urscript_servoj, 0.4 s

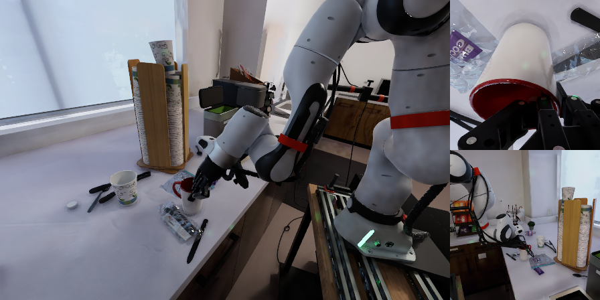R joints -1 17 9 -145 -25 192 4, 554 137 91, 45 16 -88, -46 89 -7, 13. Camera 345 552 520, 23 -85 -47, -95 -30 8
servoj([-0.0220, 0.2960, 0.1535, -2.5225, -0.4417, 3.3492, 0.0663])
rq_move(219)

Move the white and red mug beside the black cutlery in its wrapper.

servoj([0.0106, 0.2992, 0.1205, -2.5254, -0.4143, 3.3681, 0.0335])
rq_move(255)
